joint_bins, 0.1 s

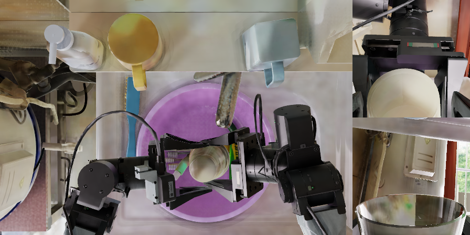R joints 11 104 96 -67 -54 100, 349 -46 241, 0 83 -56, -99 -8 -12, 73. L joints -19 95 58 34 67 8, 343 -31 282, 8 -100 -2, -99 -7 -9, 75. Camera 439 0 1137, -1 2 -100, -1 -100 -2

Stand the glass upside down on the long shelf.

128 128 128 128 128 128 145 128 129 129 127 129 128 195
